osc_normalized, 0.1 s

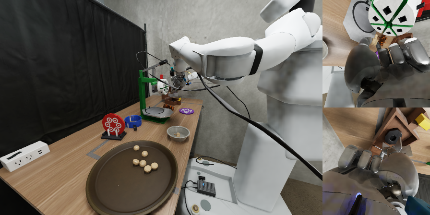R 585 -504 119, 23 27 -93, -88 46 -8, 0, tips -13 -152 237, -13 -160 237, -3 -140 142, 17 -141 135, 35 -148 125. L 484 8 232, 72 -8 -69, -11 -99 0, 16, tips -56 152 220, -57 179 223, -30 149 127, -9 151 124, 10 157 116. Camera 279 780 407, 33 -88 -34, -94 -35 -1

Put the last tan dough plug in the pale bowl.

[0.000, 0.000, 0.000, 0.000, 0.000, 0.000, 1.00, 0.000, 0.000, 0.000, 0.000, 0.000, 0.000, 0.000, 0.000, 0.000, 0.000, 0.000, 0.000, 0.000, 0.000, 0.000, 0.000, 0.000, 0.000, 0.000, 0.000, 0.000, 1.00, 0.000, 0.000, 0.000, 0.000, 0.000, 0.000, 0.000, 0.000, 0.000, 0.000, 0.000, 0.000, 0.000, 0.000, 0.000]
